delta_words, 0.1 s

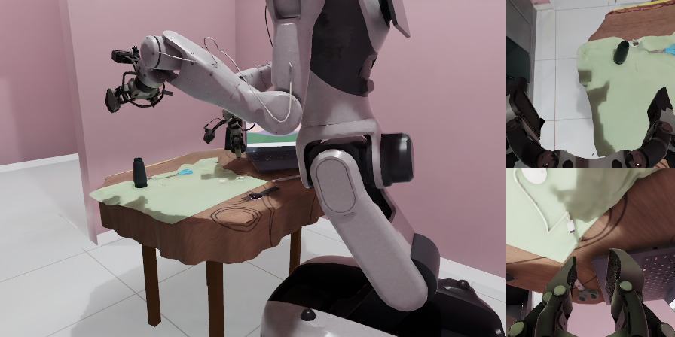R -54 323 1344, 10 98 16, -7 -15 99, 33. L -355 108 1035, -59 57 57, 71 3 70, 121. Camera 424, 0 27 96, 100 -1 0

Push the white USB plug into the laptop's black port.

R left 3 down 13 near 8 ccw 1 tipright 2 close 11
